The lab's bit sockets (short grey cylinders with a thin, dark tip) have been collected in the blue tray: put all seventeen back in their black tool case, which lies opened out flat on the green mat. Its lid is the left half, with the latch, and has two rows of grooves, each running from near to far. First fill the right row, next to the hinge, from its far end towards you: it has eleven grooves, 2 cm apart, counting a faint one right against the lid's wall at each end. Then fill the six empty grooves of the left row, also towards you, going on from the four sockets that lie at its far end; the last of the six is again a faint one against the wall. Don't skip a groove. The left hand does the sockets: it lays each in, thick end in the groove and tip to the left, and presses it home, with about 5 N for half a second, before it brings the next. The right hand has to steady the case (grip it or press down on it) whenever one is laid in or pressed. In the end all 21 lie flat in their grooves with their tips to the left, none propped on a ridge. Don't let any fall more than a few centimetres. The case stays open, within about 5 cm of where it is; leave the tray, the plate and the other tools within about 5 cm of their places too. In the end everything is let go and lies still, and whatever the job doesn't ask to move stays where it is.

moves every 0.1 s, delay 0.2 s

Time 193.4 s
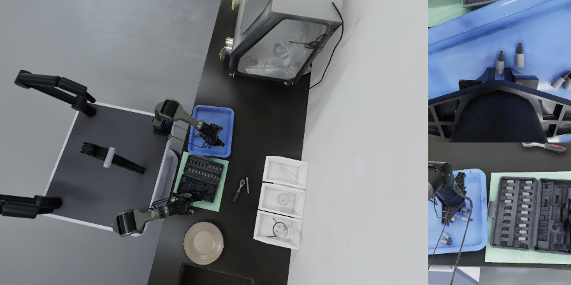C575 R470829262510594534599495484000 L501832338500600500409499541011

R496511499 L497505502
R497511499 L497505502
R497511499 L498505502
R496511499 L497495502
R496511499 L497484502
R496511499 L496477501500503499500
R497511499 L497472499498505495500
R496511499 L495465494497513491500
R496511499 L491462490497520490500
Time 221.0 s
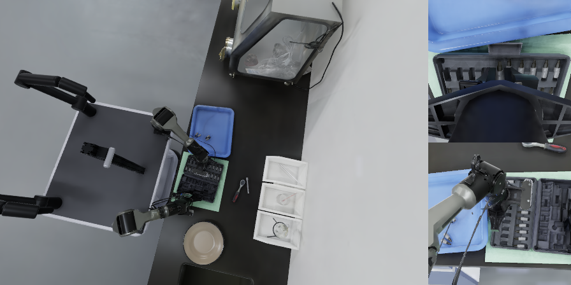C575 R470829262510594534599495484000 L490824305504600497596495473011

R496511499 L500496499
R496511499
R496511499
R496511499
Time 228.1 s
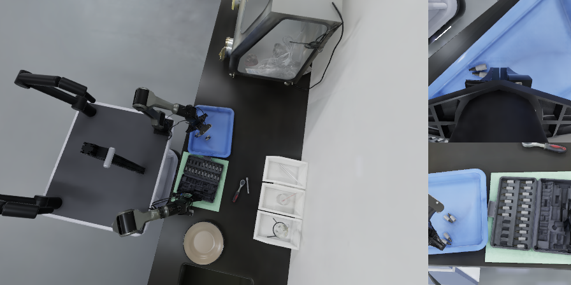C575 R470829262510594534599495484000 L482822360515599499572490569000

R496511499 L493521501501500510500
R496511499 L493520501501501509500
R496511499 L493517501501500508500
R496511499 L495511501501500505500
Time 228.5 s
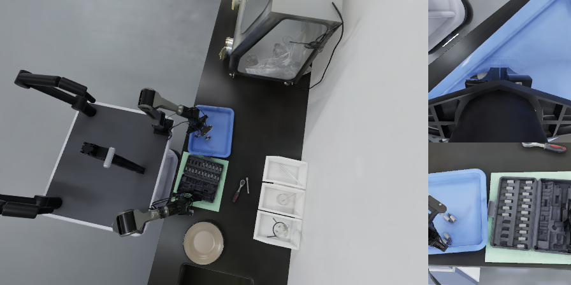C575 R470829262510594534599495484000 L480829361503600500572498569000

R496511499 L497507500501500503500
R496511499 L500502498
R496511499 L501499495500500500500
R496511499 L502498490
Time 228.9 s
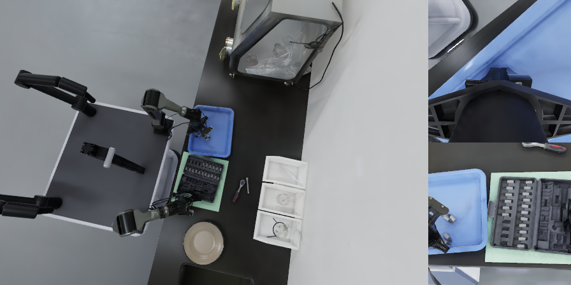C575 R470829262510594534599495484000 L479832361499600500572500569000

R496511499 L504498484
R496511499 L505498481
R496511499 L504498480
R496511499 L504498479
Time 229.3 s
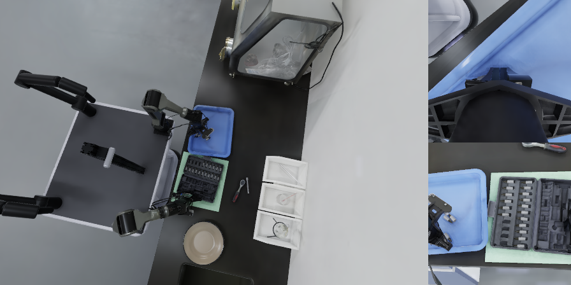C575 R470829262510594534599495484000 L481832358500600500572500569000

R496511499 L503498479500499500500
R496511499 L502497479
R496511499 L502497480
R496511499 L501497484500499500500
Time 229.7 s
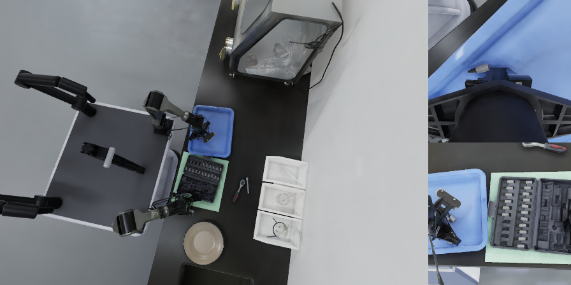C575 R470829262510594534599495484000 L483831351501600500572499569000

R496511499 L500498488
R496511499 L500497493
R496511499 L501496496500498500500
R496511499 L506495496
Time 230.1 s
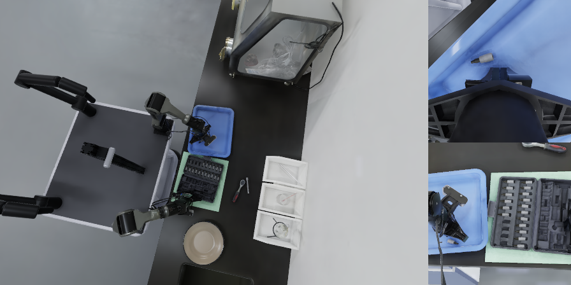C575 R470829262510594534599495484000 L484831347501600500572499570000

R496511499 L511495495500497500500
R496511499 L515495495500497499500
R496511499 L516495494500496499500
R496511499 L517494495500496499500
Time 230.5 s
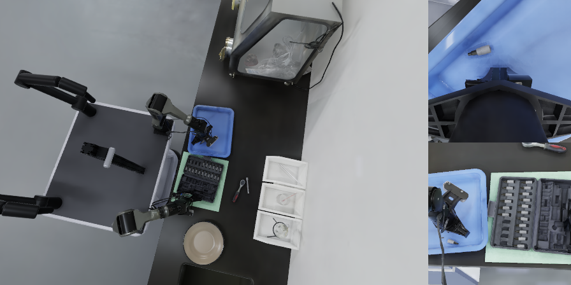C575 R470829262510594534599495484000 L488831345502600500570499572000

R496511499 L517493495500496499500
R496511499 L518492495499496499500
R496511499 L518492495499496499500
R496511499 L518492495500496499500
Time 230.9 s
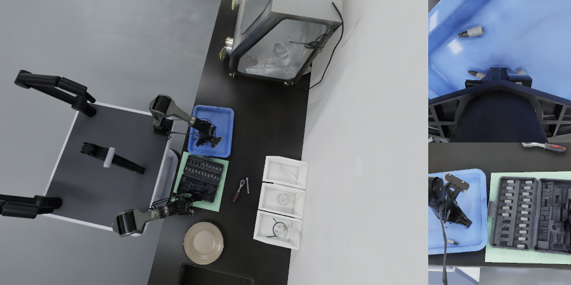C575 R470829262510594534599495484000 L494830343502600500568499574000

R496511499 L518491496500496498500
R496511499 L517491496500496498500
R496511499 L516490497499497498500
R496511499 L512491498500497498500
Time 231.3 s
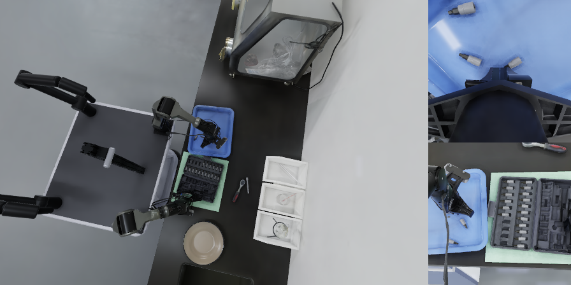C575 R470829262510594534599495484000 L501830341503600499564499576000

R496511499 L508491499
R496511499 L503491500
R496511499 L500491501
R496511499 L497491502501499501500
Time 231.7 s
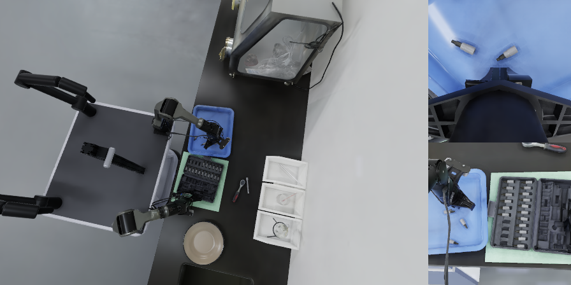C575 R470829262510594534599495484000 L505830340503600499563499578000

R496511499 L496490502501499503500
R496511499 L504468532500490494500
R496511499 L512447561498480485500
R496511499 L518452583499474483500
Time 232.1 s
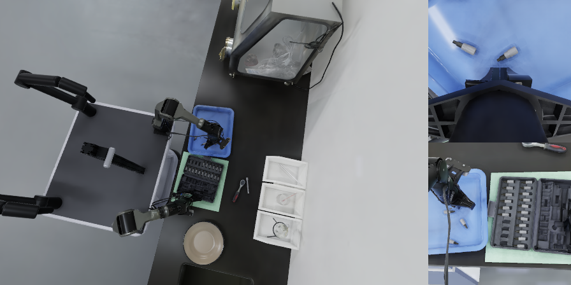C575 R470829262510594534599495484000 L504829341501600500562500579000

R496511499 L518466590501472486500
R496511499 L510483560502482492500
R496511499 L506488529502492494500
R496511499 L505488507501499494500
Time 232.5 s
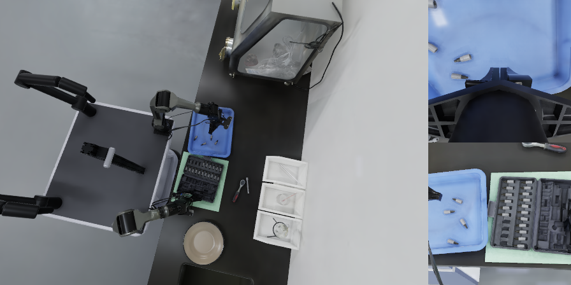C575 R470829262510594534599495484000 L509819369512599501534495594000

R496511499 L505488501501500494500
R496511499 L505488501501500494500
R496511499 L505488501501501494500
R496511499 L504490501501500495500
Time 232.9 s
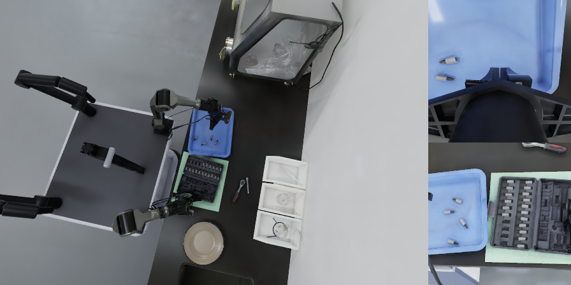C575 R470829262510594534599495484000 L509819370513599501533495594000

R496511499 L502494501
R496511499 L500497501
R496511499
R496511499
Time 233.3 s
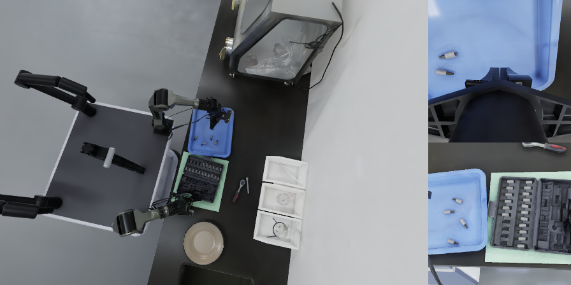C575 R470829262510594534599495484000 L510816370517599502532493594000

R496511499
R496511499
R496511499 L500502496499496501500
R496511499 L500503492498492502500
R496511499 L500506479494479503524
R496511499 L499509467490468505524
